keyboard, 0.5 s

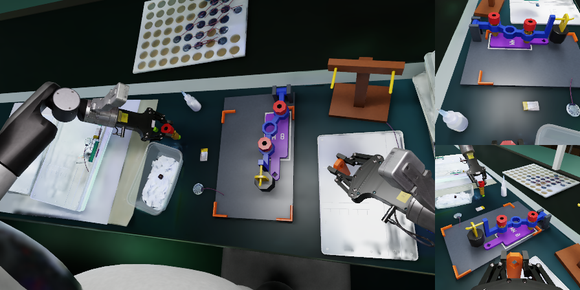R 23 602 156, -73 34 60, 63 0 77, 22. L -404 697 328, 67 75 -4, -4 -1 -100, 30. Camera 773, -32 89 33, 94 34 0

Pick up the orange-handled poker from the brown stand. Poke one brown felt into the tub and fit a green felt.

R> x22 L> x30
